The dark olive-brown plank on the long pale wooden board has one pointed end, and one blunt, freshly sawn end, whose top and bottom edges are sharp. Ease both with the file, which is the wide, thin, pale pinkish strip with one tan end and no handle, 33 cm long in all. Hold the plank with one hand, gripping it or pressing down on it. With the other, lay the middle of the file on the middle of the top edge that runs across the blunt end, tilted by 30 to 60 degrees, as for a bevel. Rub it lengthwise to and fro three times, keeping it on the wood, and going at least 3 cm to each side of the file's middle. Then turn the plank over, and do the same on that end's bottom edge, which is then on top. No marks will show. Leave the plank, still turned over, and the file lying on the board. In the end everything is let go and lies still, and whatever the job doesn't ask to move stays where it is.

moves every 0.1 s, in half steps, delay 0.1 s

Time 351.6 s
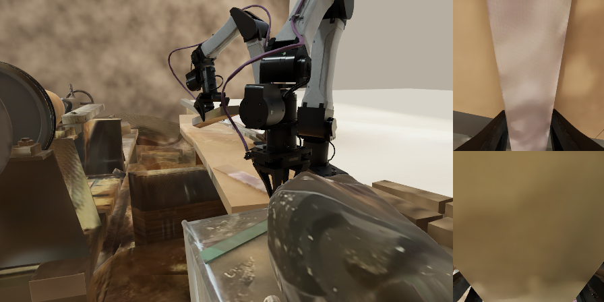C515 R487536520514593465595497532074 L525560382507600496588495547037

L495430561531504501490
L482420584542506505490
L473416606551506509490
L467418622556508512490
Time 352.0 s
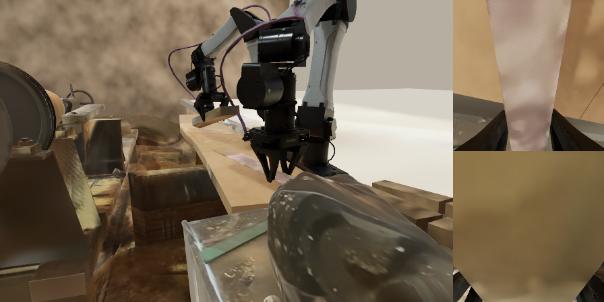C515 R487536520514593465595497532074 L522550386506600503590494544037

L464420627559506512490
L465430625555504511490
L466438623550502511490
L476454601540498509490
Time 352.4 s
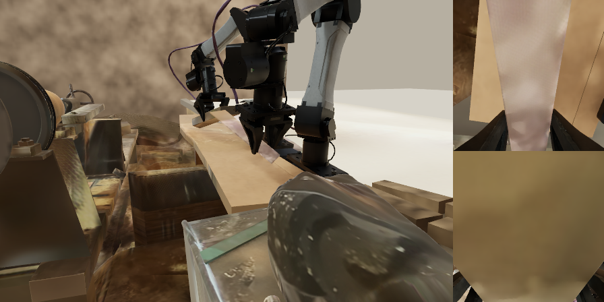C515 R487536520514593465595497532074 L515540400500598522593492536037

L474460600537498509490
L471464600533498507490
L474468585529498507490
L475474591529498507490
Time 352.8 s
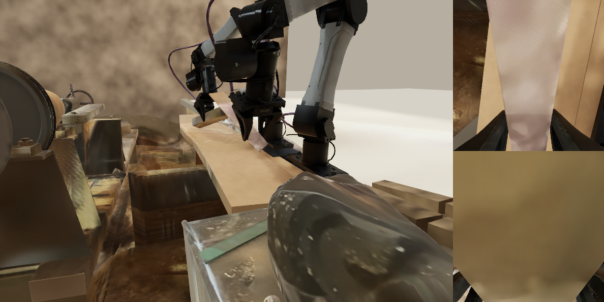C515 R487536520514593465595497532074 L511536413497595532595493530037

L475478595529496507490
L478482583526496504490
L478488590526498504490
L477494592526496504490
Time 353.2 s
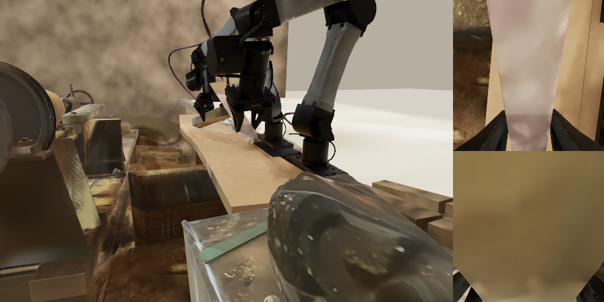C515 R487536520514593465595497532074 L508534424495592538596494527037

L479496581524496503490
L478494586526498504490
L473492590525496506490
L476492582522498507490
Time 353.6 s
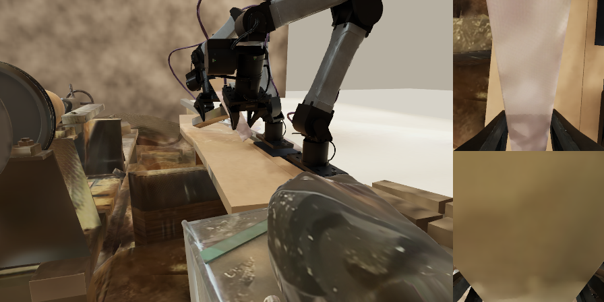C515 R487536520514593465595497532074 L505535435495590543597494524037

L479492589523502505490
L480492587523502505490
L480496587523504505490
L486500581522504502490
